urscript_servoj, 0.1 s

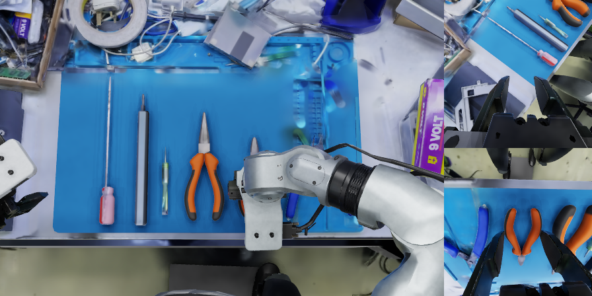R joints -94 -44 95 0 -19 -25 61, 240 -61 16, -1 0 -100, -4 100 0, 53. L joints -48 116 -59 -15 -67 15 -42, 228 249 93, 31 -42 -85, -80 -61 0, 39. Camera 141 5 847, 19 -1 -98, 4 -100 2
servoj([-1.6429, -0.7595, 1.6521, -0.0026, -0.3266, -0.4382, 1.0662]) # right
rq_move(90) # right
servoj([-0.8308, 2.0276, -1.0320, -0.2645, -1.1623, 0.2535, -0.7354]) # left
rq_move(133) # left

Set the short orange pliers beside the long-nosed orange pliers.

servoj([-1.6405, -0.7582, 1.6522, -0.0064, -0.3264, -0.4315, 1.0677]) # right
rq_move(199) # right
rq_move(130) # left
